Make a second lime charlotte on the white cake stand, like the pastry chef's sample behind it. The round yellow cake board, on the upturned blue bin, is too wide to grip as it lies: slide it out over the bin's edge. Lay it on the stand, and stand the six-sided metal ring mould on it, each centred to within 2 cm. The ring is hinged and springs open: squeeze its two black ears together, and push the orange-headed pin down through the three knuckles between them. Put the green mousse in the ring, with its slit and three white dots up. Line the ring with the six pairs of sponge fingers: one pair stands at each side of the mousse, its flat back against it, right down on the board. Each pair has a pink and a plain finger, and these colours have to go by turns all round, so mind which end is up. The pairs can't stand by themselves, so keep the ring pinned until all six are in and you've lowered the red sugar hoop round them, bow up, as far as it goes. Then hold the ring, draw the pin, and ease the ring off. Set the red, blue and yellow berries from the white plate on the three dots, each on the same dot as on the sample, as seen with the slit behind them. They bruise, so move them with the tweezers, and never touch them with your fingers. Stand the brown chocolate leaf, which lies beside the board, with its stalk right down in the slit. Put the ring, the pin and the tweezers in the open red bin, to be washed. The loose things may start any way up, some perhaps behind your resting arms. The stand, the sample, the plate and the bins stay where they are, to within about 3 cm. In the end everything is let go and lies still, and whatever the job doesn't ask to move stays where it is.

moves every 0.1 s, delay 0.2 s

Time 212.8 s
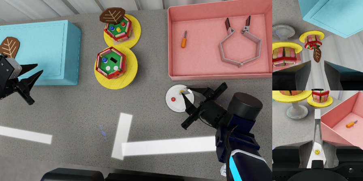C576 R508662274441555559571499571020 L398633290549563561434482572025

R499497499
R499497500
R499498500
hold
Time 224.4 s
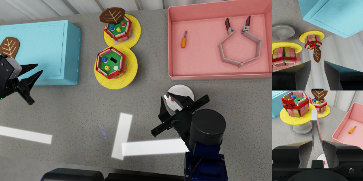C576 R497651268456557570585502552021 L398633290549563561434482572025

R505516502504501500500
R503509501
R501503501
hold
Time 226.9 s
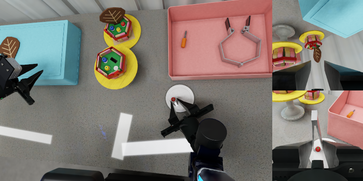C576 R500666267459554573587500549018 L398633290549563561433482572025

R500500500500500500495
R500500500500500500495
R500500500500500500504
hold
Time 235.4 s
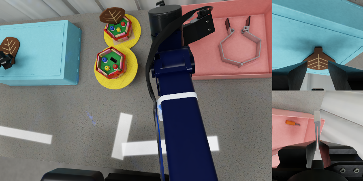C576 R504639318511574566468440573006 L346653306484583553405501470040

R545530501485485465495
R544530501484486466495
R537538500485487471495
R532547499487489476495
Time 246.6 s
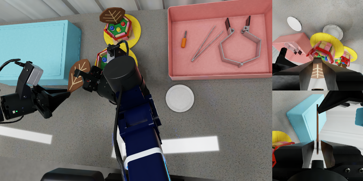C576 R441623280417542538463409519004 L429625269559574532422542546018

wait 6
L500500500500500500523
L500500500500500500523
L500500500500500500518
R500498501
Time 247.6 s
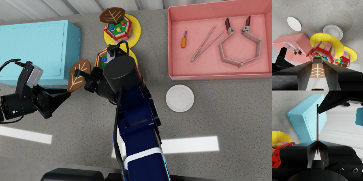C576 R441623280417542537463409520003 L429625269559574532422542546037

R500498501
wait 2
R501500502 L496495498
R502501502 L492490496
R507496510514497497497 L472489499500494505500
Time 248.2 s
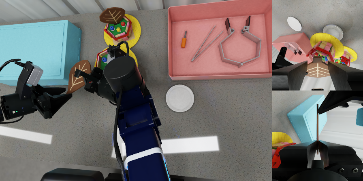C576 R441623280417542537463409520004 L429625269559574532422542546039

R511489516528493494497 L455491503500490509500
R514485520539491491497 L446500508500486513500
R514484519545489489497 L448508511500485515500
R514488517547490487497 L461508509500488512500
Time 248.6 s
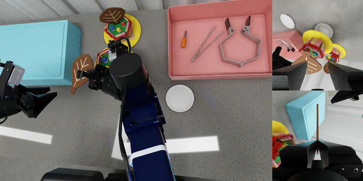C576 R445620285417536542457410493003 L414621271549578539414535536039

R515491516548491486497 L472506507500491509500
R516496514547492485497 L486503503500496505500
R517498513548493484497 L494501502
R517504511547495483497 L498501501
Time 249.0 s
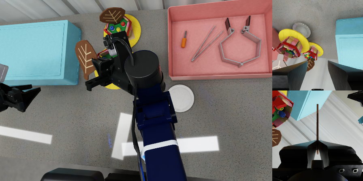C576 R451617291417523550448437442004 L403623273534583544407525526039

R517508509547496482497 L498501501
R513515506537498486497 L498501501
R509519503526499490497 L498501501
R504515500514499495497
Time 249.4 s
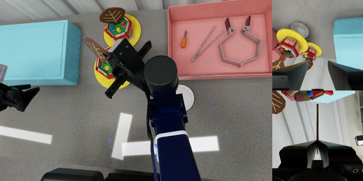C576 R457621294417513555444482419004 L403623273534583545407525526039

R502509500506499498497
R501503500
R500502500
hold
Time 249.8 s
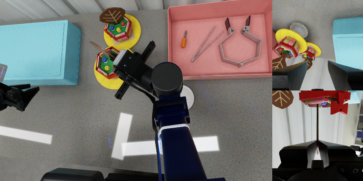C576 R458626295417508555444500417004 L403623273533583545406524526039

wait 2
R499503500500501499497
R498505500499501498497
R499507501
R500508500
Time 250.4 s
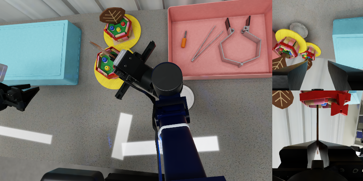C576 R458626295417509556444501417004 L403624273533583545406524526040

R500507500
R501507500
R501507501
R501508501
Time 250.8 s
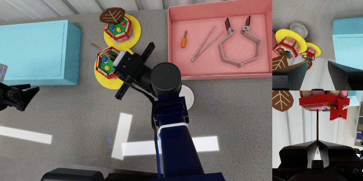C576 R458628295417510555444500417004 L403624273533583545406524526040

R501508501
R501508500
R501508500
R501508500
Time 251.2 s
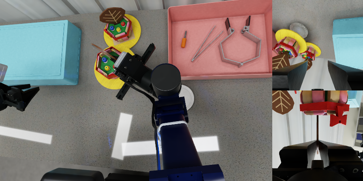C576 R458631295417510556444501417004 L403624273533583545406524526040

R501510501
R500512500
R500508500
hold
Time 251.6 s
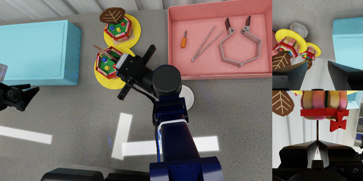C576 R458633295417510556444501417004 L403624273533583545406524526040

hold
hold
hold
R500501500499501500525
R500501500500501500525
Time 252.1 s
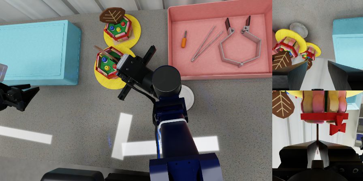C576 R458634295418510556444501417004 L403624273533583545406524526040

R500500500500500500517
hold
hold
hold
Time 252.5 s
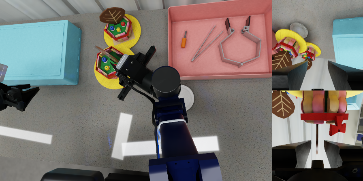C576 R458634295418510556444501417027 L403624273533583545406524526040

hold
R504500497
R508499495
R517496491500501500500
R523492489
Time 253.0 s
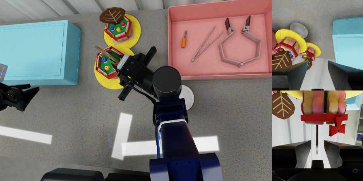C576 R459635294418511556443500417027 L403624273533583545406524526040

R536487502501511498500
R545483516501519496500
R555492527500527495500
R560505529498530494500
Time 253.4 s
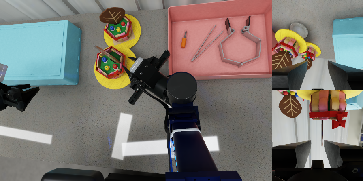C576 R472631294426512566434501425027 L403624273533583545406524526040

R553517524498526495500
R543519519499521495500
R529516512500514497500
R519509508501510498500
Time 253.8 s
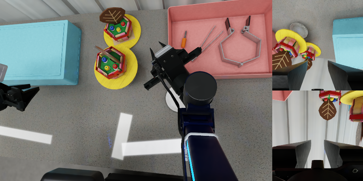C576 R490635303449517584415504448027 L403624273533583545406524526040

R510502505502505498500
R504499503
R502498501
R501498501
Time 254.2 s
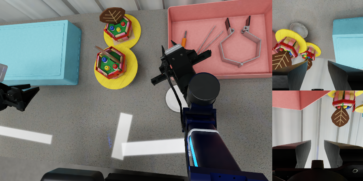C576 R496639305459519589410505458027 L403624273533583545406524526040

R501498501
hold
hold
hold
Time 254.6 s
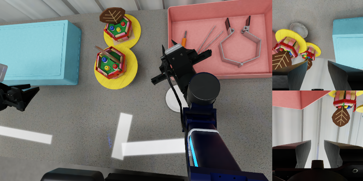C576 R496639306460519590410506458027 L403624273533583545406524526040

hold
hold
hold
hold
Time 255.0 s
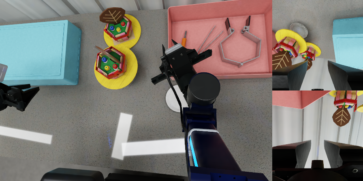C576 R497638306460519590409507458027 L403624273533583545406524526040

hold
hold
hold
hold
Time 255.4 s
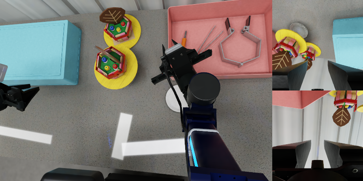C576 R497638306460519590409507458027 L403624273533583545406524526040

hold
hold
hold
hold
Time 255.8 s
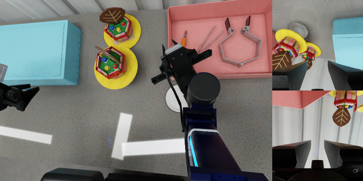C576 R497638306460519590409507458027 L403624273533583545406524526040

done
